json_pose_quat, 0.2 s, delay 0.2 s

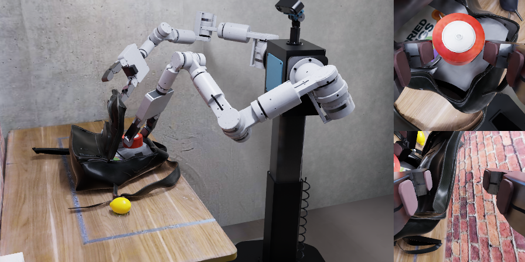R 787 -61 357, 45 83 -34, 46 11 88, 101. L 698 12 150, 39 -36 -85, -66 -75 1, 79. Base. Head 14 42. Camera 699 1944 887, -13 -93 -34, -99 14 0
{"right": {"position": [0.787, -0.061, 0.357], "rotation": [0.037, 0.340, 0.743, 0.575], "gripper": 0.101}, "left": {"position": [0.698, 0.012, 0.150], "rotation": [0.101, 0.899, -0.339, 0.257], "gripper": 0.079}, "base": [0.000, 0.000, 0.000], "head": [0.244, 0.733]}

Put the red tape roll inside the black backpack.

{"right": {"rotation": [0.038, 0.341, 0.742, 0.576]}, "left": {"position": [0.706, 0.005, 0.107], "rotation": [0.101, 0.900, -0.339, 0.256], "gripper": 0.070}, "head": [0.242, 0.732]}
